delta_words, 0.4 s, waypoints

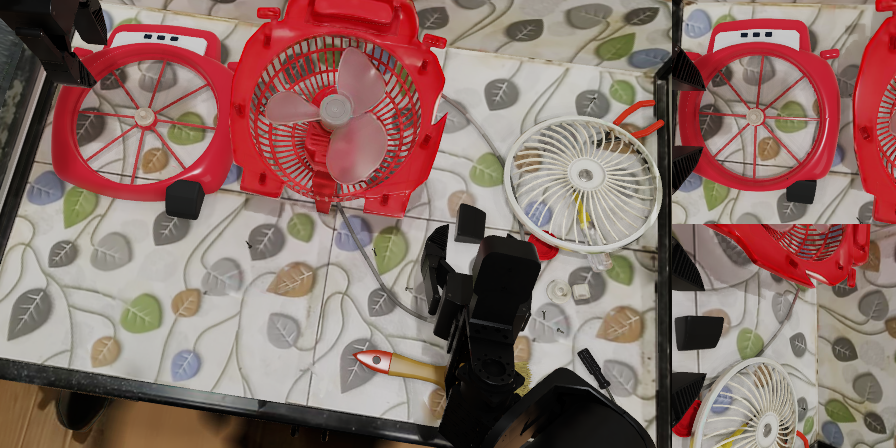R 160 712 214, 14 57 81, 98 1 -17, 66. L -273 620 394, 0 100 -1, -12 -1 -99, 46. Camera 776, 0 95 31, 100 0 0

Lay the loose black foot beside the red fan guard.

R right 5 down 37 away 19 tipnear 1 tipright 1 L right 0 tipaway 0 open 1
